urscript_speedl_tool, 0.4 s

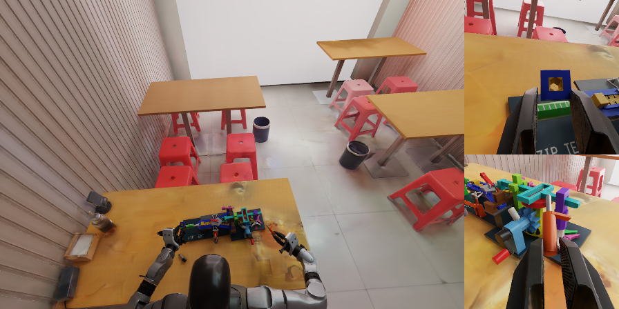R 169 957 347, -70 15 70, 71 1 71, 11. L -279 952 389, 20 26 94, 97 -21 -14, 23. Camera 1085, -2 74 67, 100 3 0

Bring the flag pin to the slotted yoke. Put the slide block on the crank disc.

speedl(in_tool([0.000, 0.002, 0.000, 0.00, 0.00, 0.00]), a=5) # right
rq_move(255) # right
speedl(in_tool([0.043, 0.154, 0.153, -0.06, -0.01, -0.46]), a=5) # left
rq_move(220) # left
